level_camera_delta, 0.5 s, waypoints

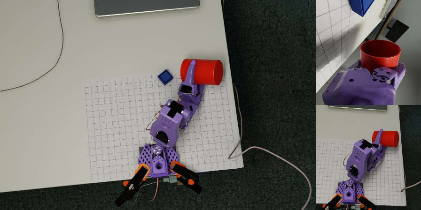R 122 1158 310, 51 21 83, -35 -84 43, 72. Camera 1219, 0 98 19, 100 0 0

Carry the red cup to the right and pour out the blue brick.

R502490513553521590459
